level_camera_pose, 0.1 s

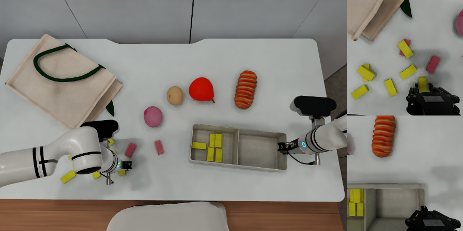R 336 777 122, 0 100 0, 99 0 -11, 2. L -181 822 76, 0 100 0, 100 0 7, 32. Camera 841, -1 96 30, 100 1 0
R584694280500600500599500489002 L455706269500600500600500507032

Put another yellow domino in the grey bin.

R584694280500600500599500489000 L455707269500600500600500506032
